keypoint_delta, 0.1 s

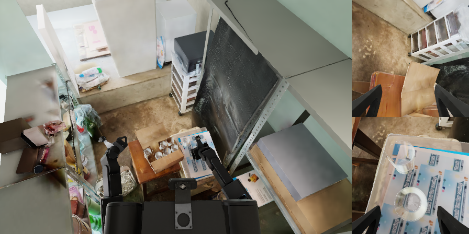R 150 1264 587, -31 76 57, 89 2 46, 69. L -298 1145 580, 20 48 86, 66 -71 24, 66. Camera 1289, 1 84 55, 100 -2 0

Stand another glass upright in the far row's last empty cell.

R504503501498501498505498503 L500500500503497501497503499
